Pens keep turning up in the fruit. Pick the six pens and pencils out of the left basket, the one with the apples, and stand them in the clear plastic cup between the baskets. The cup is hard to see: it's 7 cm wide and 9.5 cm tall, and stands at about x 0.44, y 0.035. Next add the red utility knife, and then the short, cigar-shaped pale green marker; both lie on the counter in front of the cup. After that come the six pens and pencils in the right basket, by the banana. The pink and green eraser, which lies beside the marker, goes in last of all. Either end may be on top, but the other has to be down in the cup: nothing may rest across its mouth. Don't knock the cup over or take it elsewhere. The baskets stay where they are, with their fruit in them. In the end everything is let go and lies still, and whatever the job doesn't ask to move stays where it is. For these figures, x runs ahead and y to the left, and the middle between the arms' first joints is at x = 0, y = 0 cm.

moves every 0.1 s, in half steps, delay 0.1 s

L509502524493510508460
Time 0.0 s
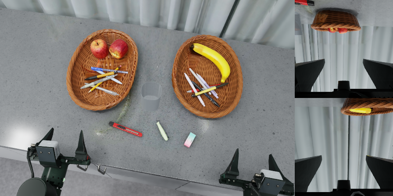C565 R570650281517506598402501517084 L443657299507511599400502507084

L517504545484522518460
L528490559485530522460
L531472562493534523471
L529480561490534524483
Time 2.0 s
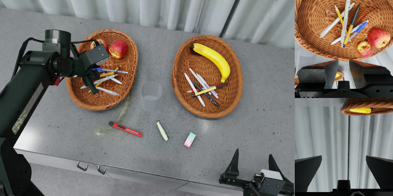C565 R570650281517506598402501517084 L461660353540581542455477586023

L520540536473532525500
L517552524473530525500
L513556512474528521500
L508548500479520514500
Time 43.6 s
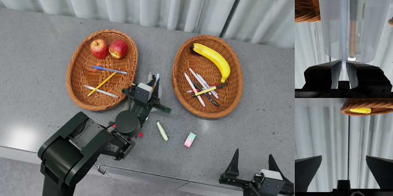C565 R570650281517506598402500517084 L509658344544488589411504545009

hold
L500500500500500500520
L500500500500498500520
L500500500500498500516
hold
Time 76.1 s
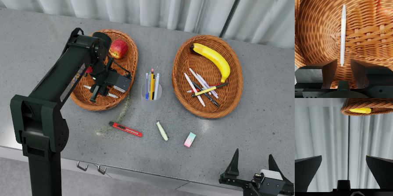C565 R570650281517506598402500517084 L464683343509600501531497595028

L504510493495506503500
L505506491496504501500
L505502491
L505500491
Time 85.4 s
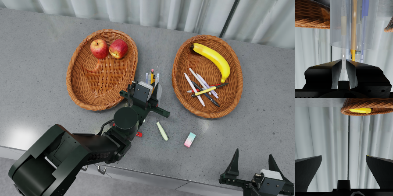C565 R570650281517506598402500517084 L508660340547506588412505546008

L489510501
L489502501
L489498501
L489496501
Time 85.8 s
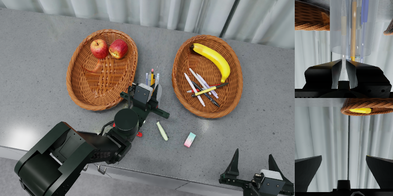C565 R570650281517506598402500517084 L508662340547506588412505546008

L489496501
L489498501
L489498501
L494498500
L496498501
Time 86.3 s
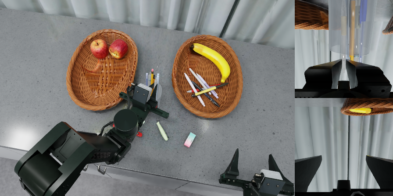C565 R570650281517506598402500517084 L508661340545505589411505545008

hold
hold
hold
L500500500500500500528
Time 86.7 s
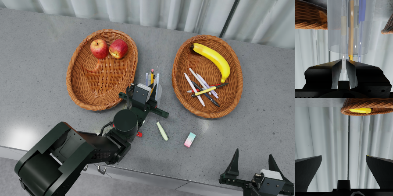C565 R570650281517506598402500517084 L507661340545505589411505544008

L500500500500500500528
L500500500500500500521
hold
hold
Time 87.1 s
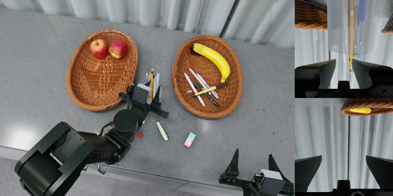C565 R570650281517506598402500517084 L507661340545505589411505544034

hold
hold
L489486476498504506500
L477472453497508510500
L482470457498508508500
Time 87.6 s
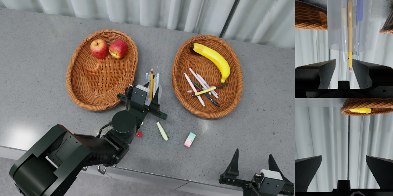C565 R570650281517506598402500517084 L505660337545506589411504545034

L489490467492514518500
L492504472488522530500
L491508470487526536500
L491514468486528538500
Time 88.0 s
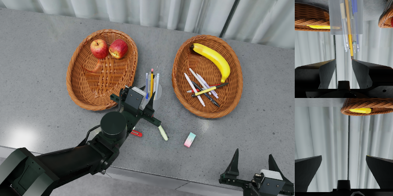C565 R570650281517506598402500517084 L502655331552515584415496553034

L492522466484528539500
L494520467486528538500
L493518468487528536500
L493520470487530536500
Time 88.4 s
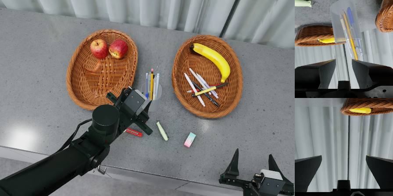C565 R570650281517506598402500517084 L500659324559537572429482568034

L493520470487530536500
L493520470487530536500
L493518470489528534500
L493518470489528534500
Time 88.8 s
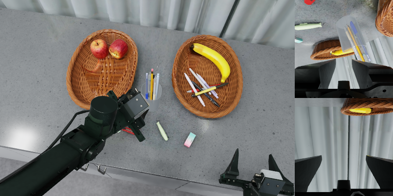C565 R570650281517506598402500517084 L498663319560556557446474580034

L493518470487528534500
L493518470487530534500
L491522470485530533500
L491522470485528533500
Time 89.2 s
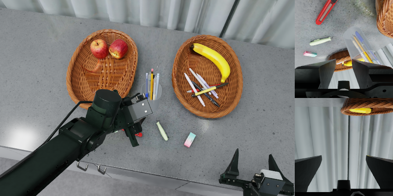C565 R570650281517506598402500517084 L496666315555571545464471589034

L492522472485528533500
L491524474487528534500
L491526476487528534500
L491526476487528534500
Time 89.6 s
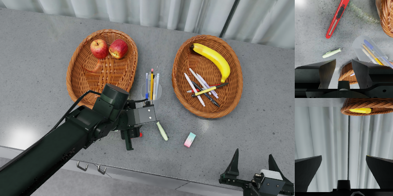C565 R570650281517506598402500517084 L494672310542586528488475596034

L491524481487528534500
L493526481487528534500
L493528483487528534500
L492528485487528534500
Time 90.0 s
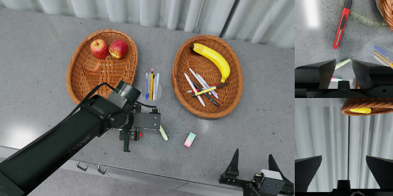C565 R570650281517506598402500517084 L493678307526595515510482598034

L493528487485526533500
L495526488485526533500
L495516490489518522500
L494514492493512515500
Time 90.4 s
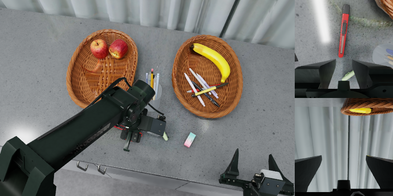C565 R570650281517506598402500517084 L492682306510599506525492596034

L497512495495508509500
L499514496495506509500
L501512496494506506500
L501512496494506506500
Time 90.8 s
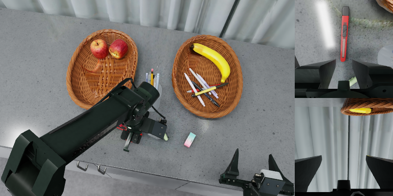C565 R570650281517506598402500517084 L491686306504600504530495595034

L500512494494506506500
L500508494496506507500
L501502496497504503500
L501498496
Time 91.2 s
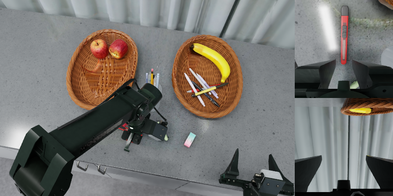C565 R570650281517506598402500517084 L491688306500600502533498594034

L501498496
L501498496
L501498496
L501498496
L501498496
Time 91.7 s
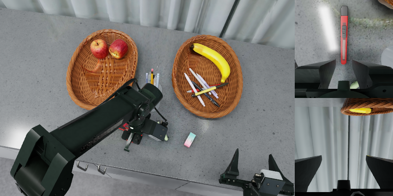C565 R570650281517506598402500517084 L491688306499600502534498594034

L501498496
hold
hold
hold
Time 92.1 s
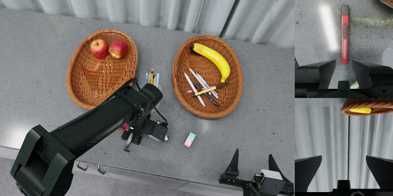C565 R570650281517506598402500517084 L491688306499600501534499594034

hold
L502506501
L502512501
L503516503
L502520501
L499522497
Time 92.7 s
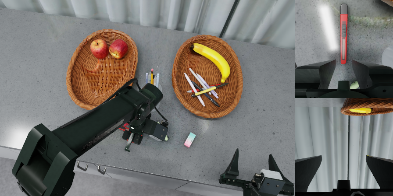C565 R570650281517506598402500517084 L492689306500600501534499594034

L499520497
L499520497
L498520499
L499520497
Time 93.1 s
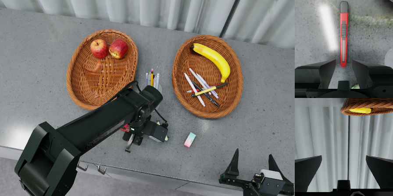C565 R570650281517506598402500517084 L492692306500600501534499594034

L499514497
L499510497
L500500500
hold
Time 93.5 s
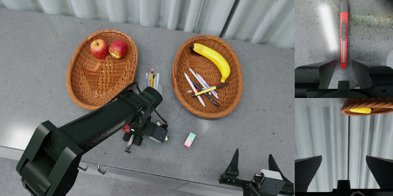C565 R570650281517506598402500517084 L492693306500600501534499594034

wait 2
L500502500500500500466
L500502500500500500466
L500500500500500500479
L500500500500500500489
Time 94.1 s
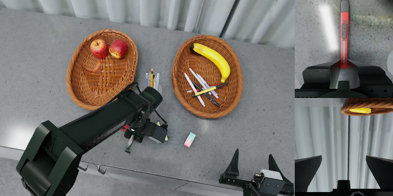C565 R570650281517506598402500517084 L492693306500600501534499594012

L500502500500500500489
L500500500500500500489
L500472500501498498490
L500444500
L500422500506492489490
L499420497506486481490
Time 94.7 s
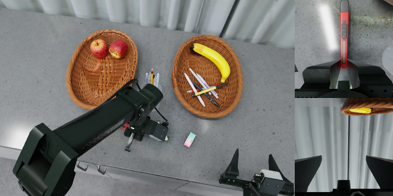C565 R570650281517506598402500517084 L492687306501600502534498594012

L499422497507480479490
L497426495505480478490
L497456495502488488490
L499482497500494494490
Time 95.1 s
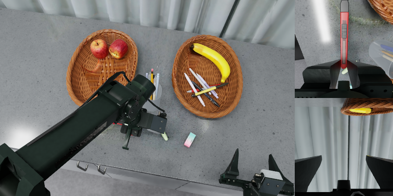C565 R570650281517506598402500517084 L492673306513599508523489597012

hold
hold
hold
hold
L503484505504488489490
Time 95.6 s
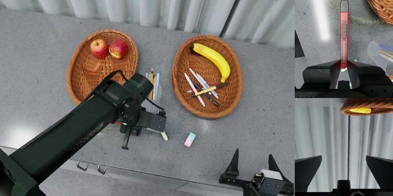C565 R570650281517506598402500517084 L492672306515599508522489597012

L505468512508480475490
L507458519512474468490
L508458521513472466490
L509460519513472466490
